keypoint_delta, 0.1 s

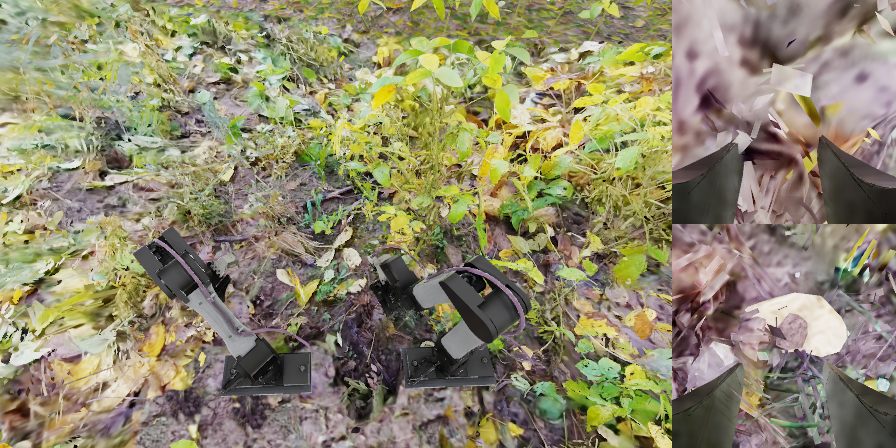R 137 1054 375, -24 89 38, 86 1 52, 54. L -399 1082 411, 39 91 13, 67 -18 -72, 48. Camera 1361, -2 85 53, 100 3 0

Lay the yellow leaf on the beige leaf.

R500500500504500502496500498 L501490499500499500506501492
